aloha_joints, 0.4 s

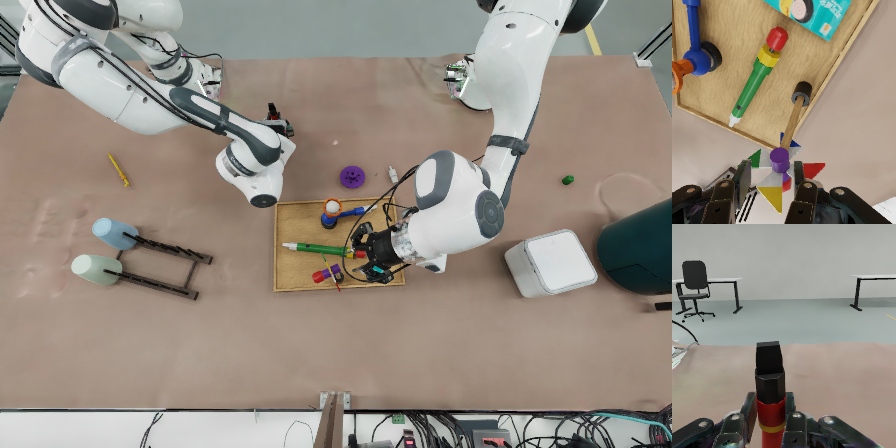R joints -6 50 46 -116 11 92 -141, 158 -187 97, -96 -4 -26, -4 100 1, 24. L joints -34 41 5 -76 -41 127 -125, 657 56 205, 1 -55 -83, 88 39 -25, 36. Camera 829 28 933, -34 -2 -94, 0 100 -2
[-0.586, 0.707, 0.089, -1.324, -0.712, 2.221, -2.176, 0.43, -0.106, 0.868, 0.796, -2.018, 0.198, 1.613, -2.454, 0.28]

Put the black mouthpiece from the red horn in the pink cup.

[-0.606, 0.636, 0.072, -1.434, -0.711, 2.269, -2.073, 0.42, -0.112, 0.842, 0.813, -2.022, 0.212, 1.591, -2.447, 0.00]
